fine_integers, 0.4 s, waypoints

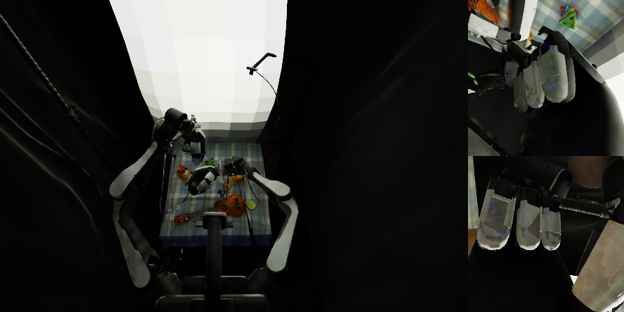R 362 100 166, -58 56 60, -22 -81 54, 37, tips 41 105 71, 45 47 83, 26 79 3, 39 82 -12, 57 74 -22. L 442 78 258, -70 -38 -61, 68 -11 -72, 54, tips 21 -112 82, 23 -37 89, 19 -76 14, 35 -76 4, 52 -75 -7. Camera -110 -32 1122, 55 -4 -83, -4 -100 2
36243,10013,16581,-10160,9617,27906,3670,4075,10522,7087,4481,4685,8307,2587,7942,348,3916,8192,-1211,5665,7371,-2165,44232,7808,25784,-17719,-18916,12194,5434,2106,-11248,8246,2267,-3665,8885,1871,-7599,1427,3519,-7552,370,5181,-7490,-694

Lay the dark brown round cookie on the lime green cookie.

37207,9045,19060,-4388,9369,29501,2162,4074,10559,7091,4480,4670,8311,2587,7942,348,3918,8193,-1208,5665,7371,-2164,44290,7938,25357,-17663,-18942,12181,6030,2123,-11164,8238,2275,-3727,8871,1872,-7599,1427,3520,-7552,371,5181,-7490,-694
